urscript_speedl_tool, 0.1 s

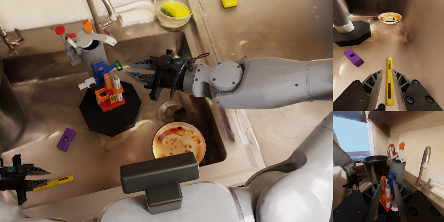R -91 755 487, -93 19 31, 31 1 95, 21. L -370 1054 285, 68 69 24, 32 1 -95, 20. Camera 1115, 0 90 44, 100 0 0

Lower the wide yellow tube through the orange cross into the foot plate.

speedl(in_tool([0.000, 0.000, 0.000, 0.00, 0.00, 0.00]), a=5) # right
rq_move(194) # right
speedl(in_tool([-0.024, 0.015, 0.010, 0.00, 0.00, 0.00]), a=5) # left
rq_move(194) # left
